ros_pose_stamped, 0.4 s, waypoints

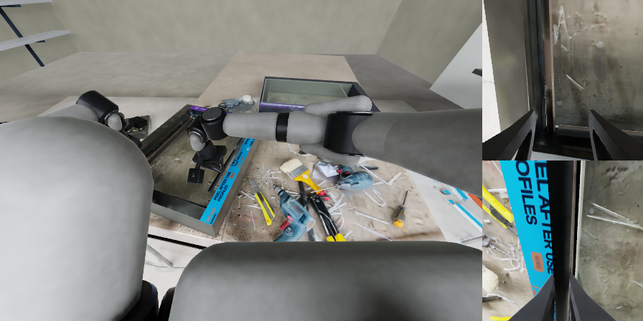R 461 131 138, 6 -33 -94, 36 89 -28, 11. L 519 458 155, 28 11 -95, -35 -91 -21, 44. Base. Camera 63 61 588, 70 -1 -71, -1 -100 0
right_pose: {position: {x: 0.4606, y: 0.1313, z: 0.1380}, orientation: {x: 0.174, y: 0.970, z: -0.157, w: 0.060}}
right_gripper: {position: 0.0109}
left_pose: {position: {x: 0.5194, y: 0.4584, z: 0.1550}, orientation: {x: -0.970, y: 0.191, z: -0.128, w: 0.083}}
left_gripper: {position: 0.0435}
base: {forward: 0.0000, left: 0.0000, turn_left: 0.000}

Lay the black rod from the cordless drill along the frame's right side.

right_pose: {position: {x: 0.4607, y: 0.1434, z: 0.1338}, orientation: {x: 0.162, y: 0.970, z: -0.170, w: 0.056}}
right_gripper: {position: 0.0000}
left_pose: {position: {x: 0.5194, y: 0.4584, z: 0.1549}, orientation: {x: -0.970, y: 0.191, z: -0.127, w: 0.083}}
left_gripper: {position: 0.0451}
base: {forward: 0.0000, left: 0.0000, turn_left: 0.001}
